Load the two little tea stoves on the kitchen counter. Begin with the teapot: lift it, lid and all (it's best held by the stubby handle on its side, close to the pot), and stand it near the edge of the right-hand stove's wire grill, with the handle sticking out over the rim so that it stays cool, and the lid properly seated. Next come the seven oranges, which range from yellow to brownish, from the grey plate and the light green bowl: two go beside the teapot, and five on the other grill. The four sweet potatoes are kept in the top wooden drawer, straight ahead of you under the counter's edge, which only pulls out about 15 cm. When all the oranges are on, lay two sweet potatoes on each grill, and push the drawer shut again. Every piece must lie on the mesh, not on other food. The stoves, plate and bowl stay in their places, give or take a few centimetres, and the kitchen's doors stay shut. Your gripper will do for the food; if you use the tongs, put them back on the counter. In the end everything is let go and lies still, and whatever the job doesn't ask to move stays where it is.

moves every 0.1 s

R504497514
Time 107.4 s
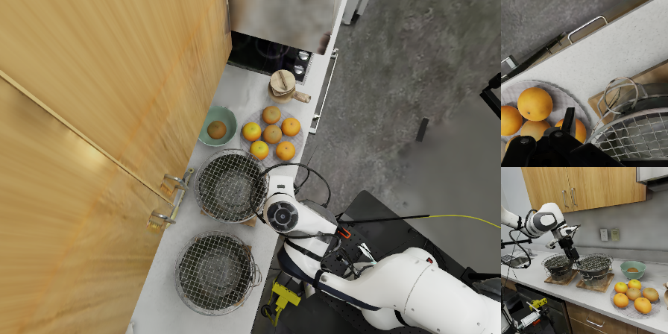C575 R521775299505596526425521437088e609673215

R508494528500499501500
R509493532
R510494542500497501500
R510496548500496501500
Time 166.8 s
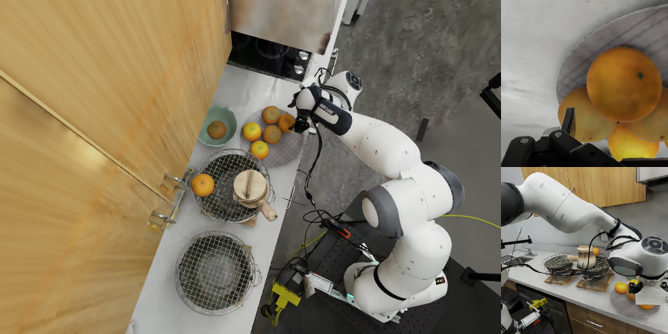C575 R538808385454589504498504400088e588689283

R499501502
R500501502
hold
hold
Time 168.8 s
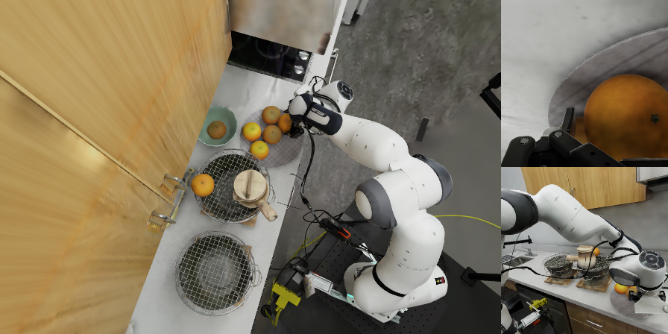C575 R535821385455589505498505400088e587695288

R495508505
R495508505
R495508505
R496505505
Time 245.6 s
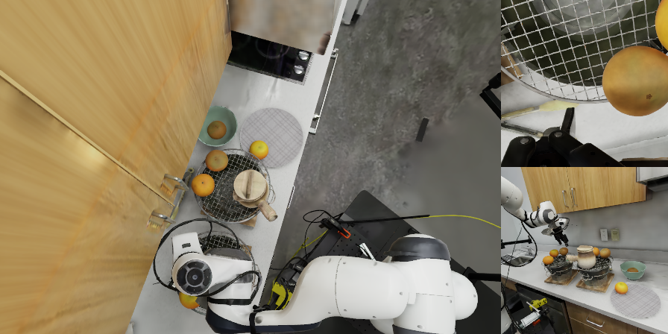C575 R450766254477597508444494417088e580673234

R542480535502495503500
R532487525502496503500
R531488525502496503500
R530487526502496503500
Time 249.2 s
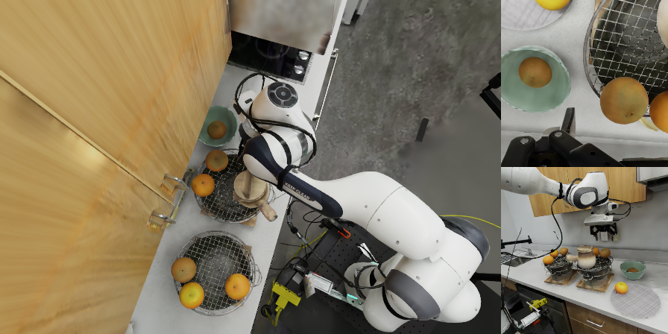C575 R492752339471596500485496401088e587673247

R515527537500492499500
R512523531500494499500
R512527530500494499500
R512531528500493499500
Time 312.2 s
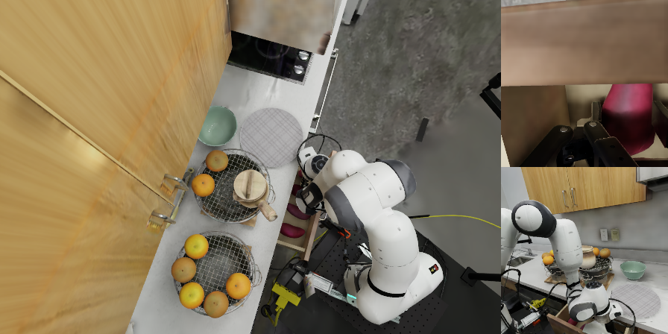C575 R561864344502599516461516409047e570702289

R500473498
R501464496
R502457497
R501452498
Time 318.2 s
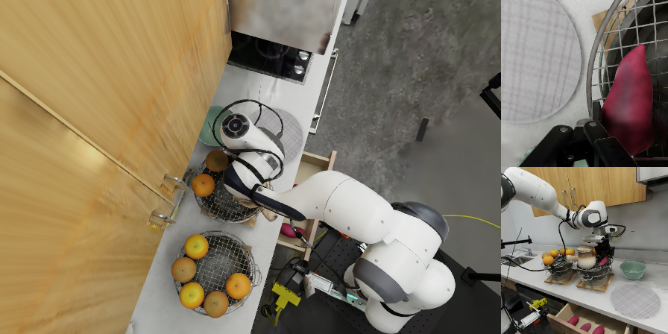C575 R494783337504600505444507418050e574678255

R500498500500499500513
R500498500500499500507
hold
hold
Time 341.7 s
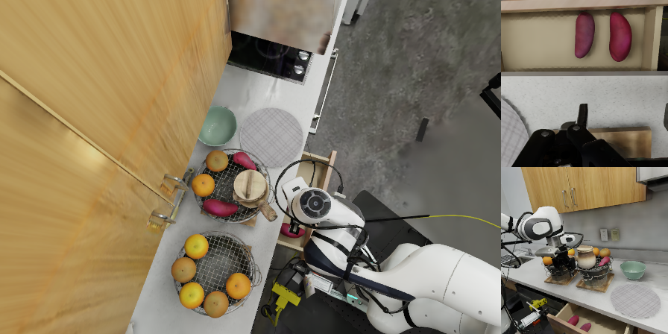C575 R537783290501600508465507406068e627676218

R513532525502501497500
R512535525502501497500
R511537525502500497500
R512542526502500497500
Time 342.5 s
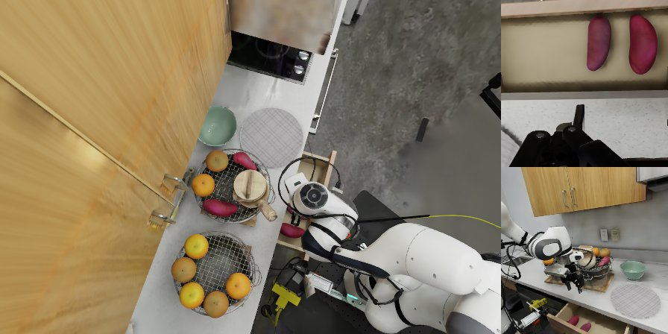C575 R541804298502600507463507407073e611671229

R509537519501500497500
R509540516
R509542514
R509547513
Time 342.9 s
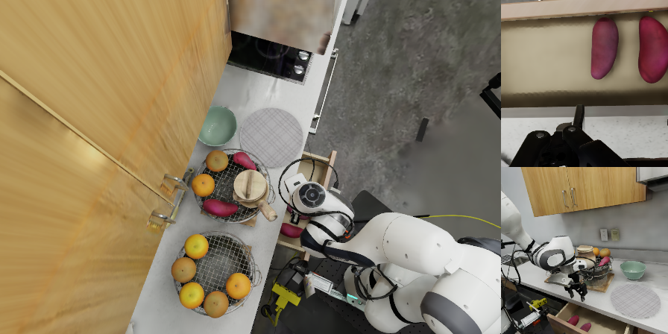C575 R542816300502600507463507407073e601671237

R509539512
R509541508
R508543505
R507544503
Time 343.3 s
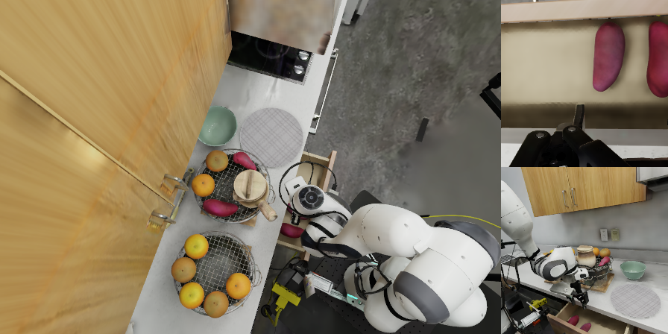C575 R544827301503600507465508407073e591672246

R507537502
R506534503
R504530504
R502526506
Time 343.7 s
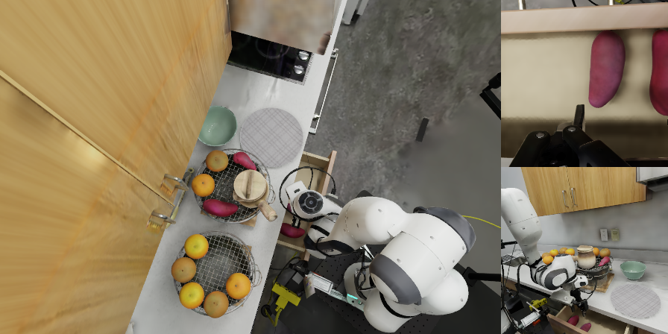C575 R546837299503600507465508407073e582675253

R501523507
R499518508
R498515508
R497514508
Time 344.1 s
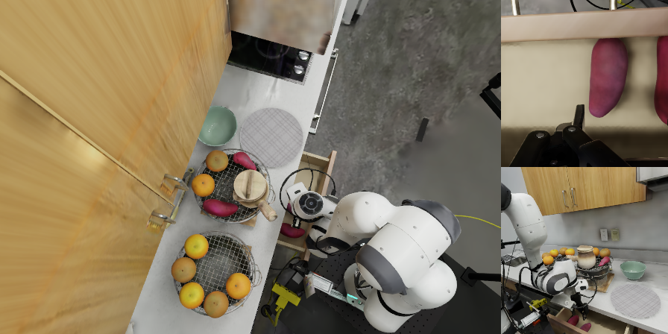C575 R547842299504600507464508407073e577678258

R497513507
R497513507
R498513507
R498512507
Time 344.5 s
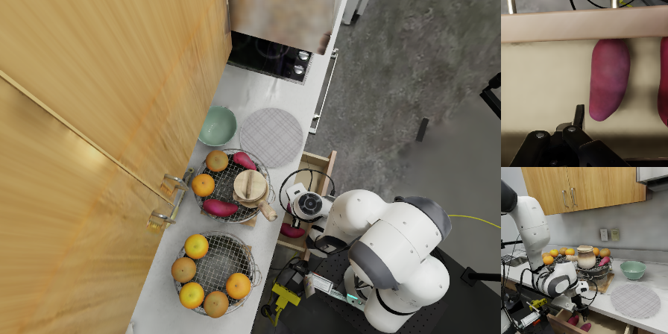C575 R547844300504600507464508407073e574680260

R498509507
R497506507
R497504506
R497503506
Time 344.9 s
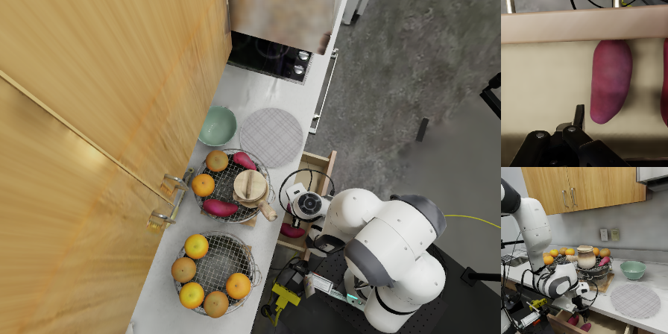C575 R547846300504600507464508407073e572681261

R497503505
R498503505
R499502503
R499501502
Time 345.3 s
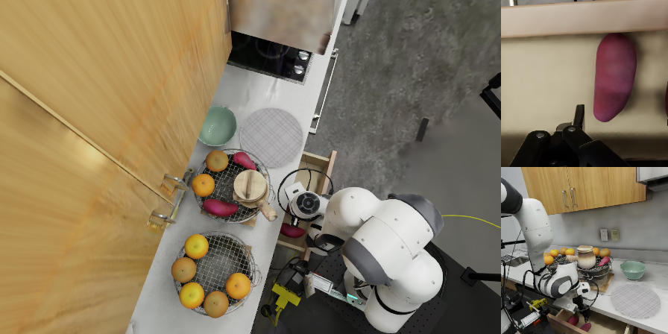C575 R546846301504600508464509407073e571682262

hold
hold
hold
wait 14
R507513499499506500490
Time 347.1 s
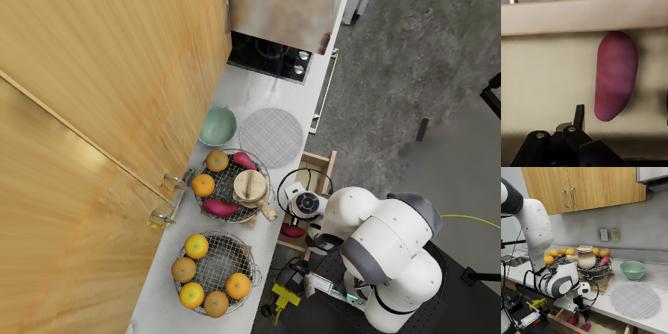C575 R546846302505600508463509407072e570682262

R513527498499512500490
R513527498499511500493
R511534501499509500500
R507538505500506501500
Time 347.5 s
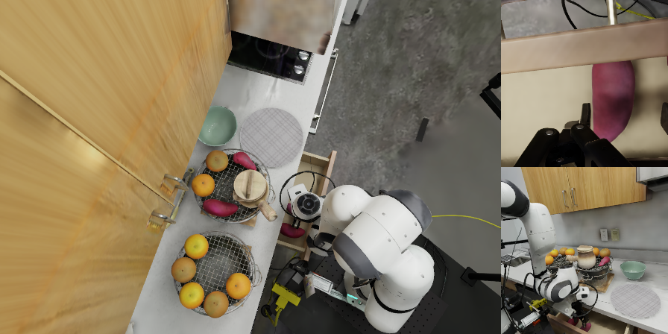C575 R550852299507600506456508410063e566686265

R503537508501505501500
R501537510501503501500
R500532510501503501500
R499527509502502502500
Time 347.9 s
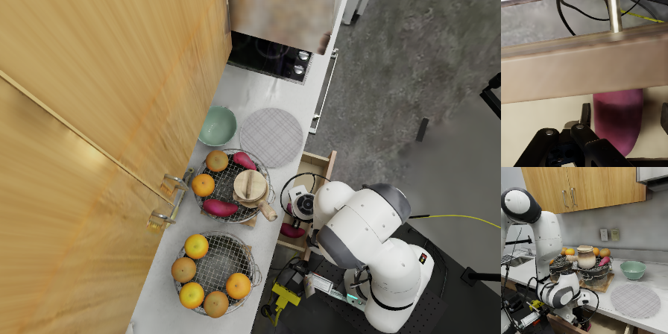C575 R551859300507600505455508411063e560692270

R498520508502502502500
R497514507502502502500
R497510507
R497507506
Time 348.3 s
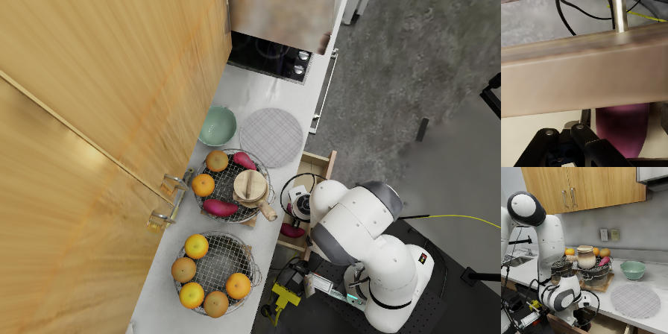C575 R551862300507600505455508411063e558695272

R497507506
R498507505
R499507504
R500505503
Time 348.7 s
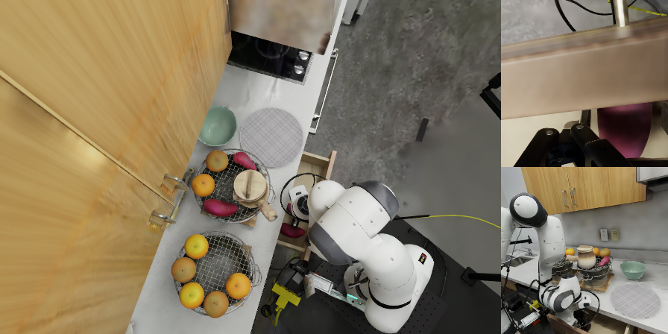C575 R550863301506600506453508412063e556696272

R500503503500500500460
R500501502500499500460
R500499502500499500460
R501498501500499500460
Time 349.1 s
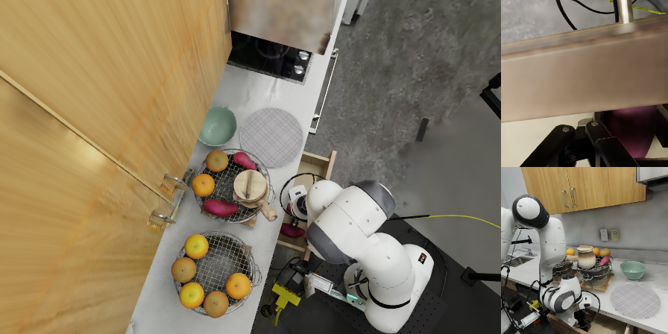C575 R550864302506600506453508412044e555698273

R501498500500499500460
R501498500500499500460
R501498500500499500460
R501498499500499500460
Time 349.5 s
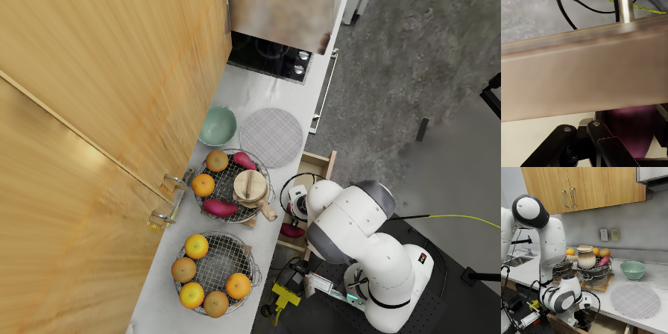C575 R550864302506600506453508412042e555697273

R501498499
R501498499
R501498499
R501498499
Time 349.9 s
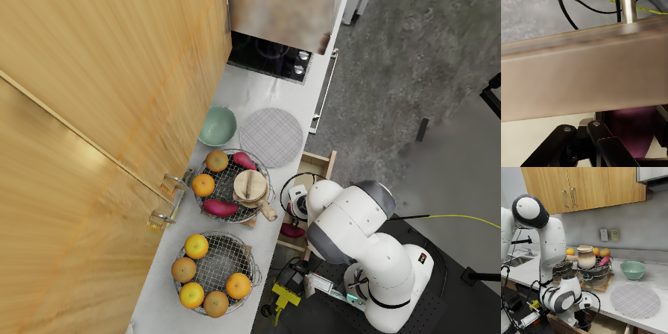C575 R550864302506600507453508412042e555697273

R500491498
R500483498
R499471499500502501490
R499461499500503501490
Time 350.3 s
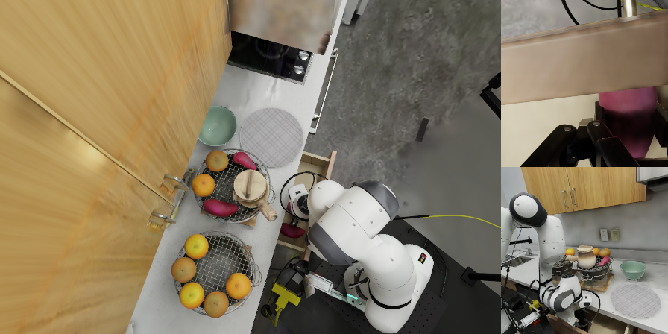C575 R549861303504600508453509412042e558695271

R500453500500510501490
R501449501500516501490
R504449501499523500490
R506452498498528499490
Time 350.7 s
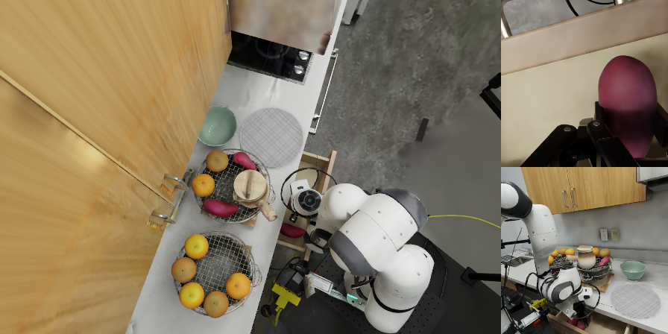C575 R548851305504600509445509417042e566686266

R508454496496530497490
R509455494495530497490
R509453493495529497490
R510451493495528497490
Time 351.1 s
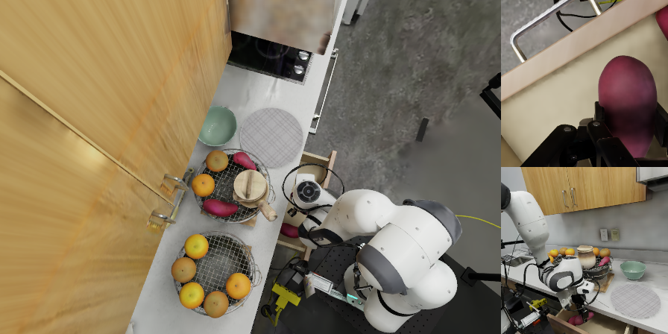C575 R550838305509600503423509437042e579677256

R511446491496522498490
R511442490497517498490
R510434485498514499490
R509428480498514499490
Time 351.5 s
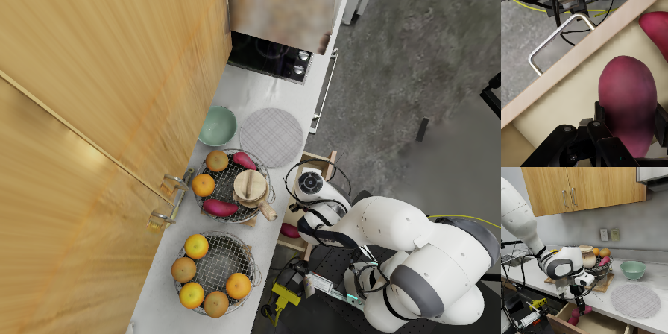C575 R551824304511599498415508449042e593672245

R507430474499511499490
R505434470500508500490e564501433
R501443460500506499490e557506437
R498451451500506497490
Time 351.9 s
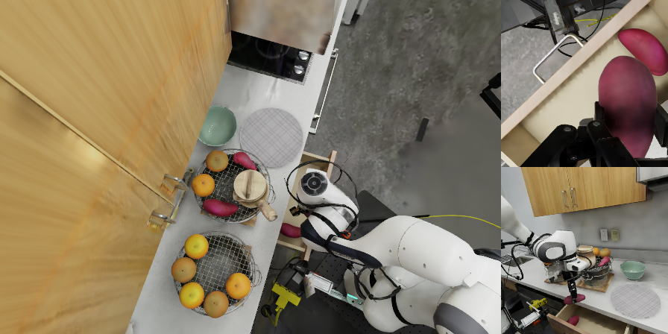C575 R550806296510599496412507453042e609671229

R496461449500507496490
R493468450500507496490
R491473452500507496490
R495480464500506497490
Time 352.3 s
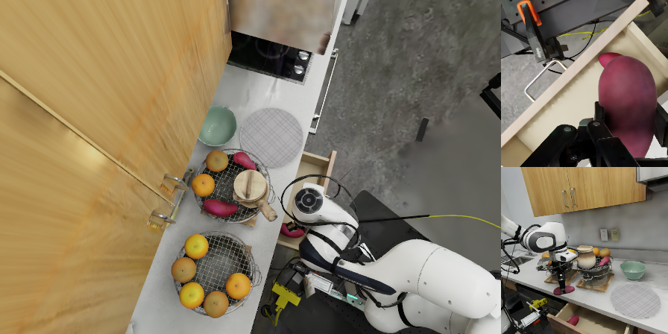C575 R545797282512599495411509455042e618674219

R491480467500507497490
R488480467499507497490
R482478464499508497490
R474474467499509498490
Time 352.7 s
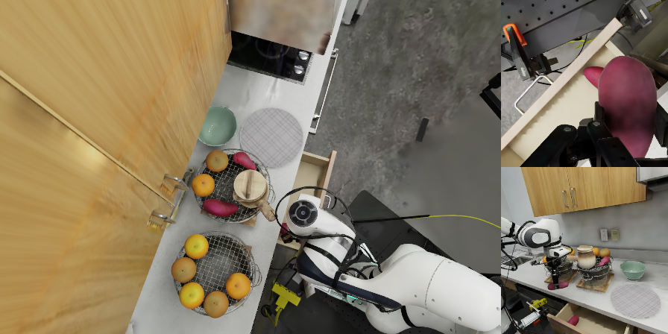C575 R540794272512599493410508458042e622675217

R468471472500510498490
R465470475500510498490
R475476483500508498490
R466473484499510498490
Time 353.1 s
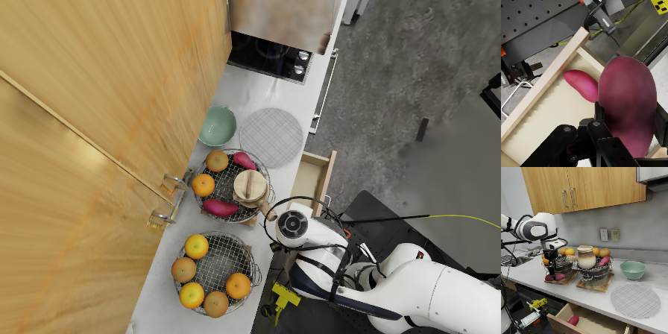C575 R531787265509599492407506463042e622675217

R455468484499512498490
R443461482499514497490
R435457480499515496490
R439462482498514496490
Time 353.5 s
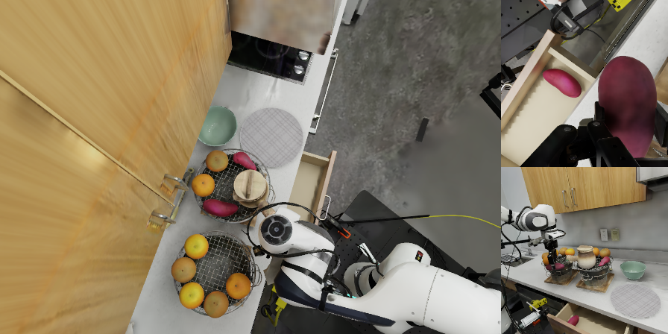C575 R516776261506600492404503472042e617673219

R444468484498513496490
R450473486499512495490
R464481489499510495490
R464484488500510495490
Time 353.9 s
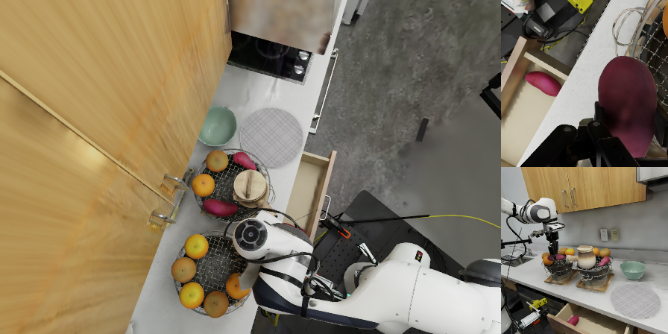C575 R502769258505600492402503480042e608671223

R462486487500510496490
R456485485501511497490
R467488488501509496490
R465494488502510496490
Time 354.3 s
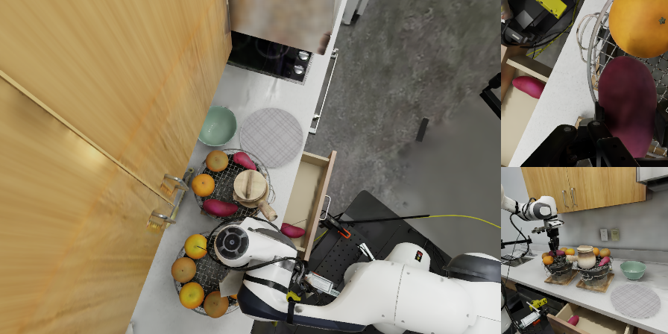C575 R491766254503600492401502487042e601671226

R462499489503511497490
R462501490504511497490
R458509491506511498490
R456516492507511499490
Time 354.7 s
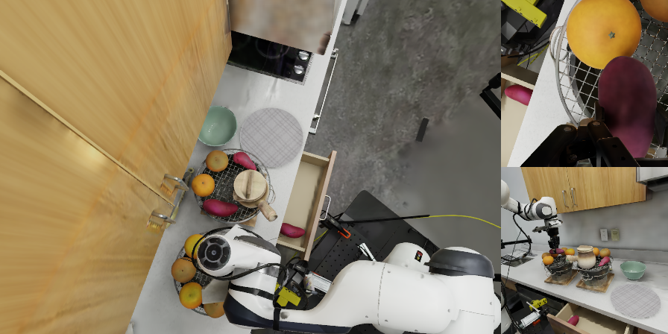C575 R481766250503600494400503495042e593671229

R464516495507509499490
R470521497506508499490
R476523499505507499490
R481522501505506499490
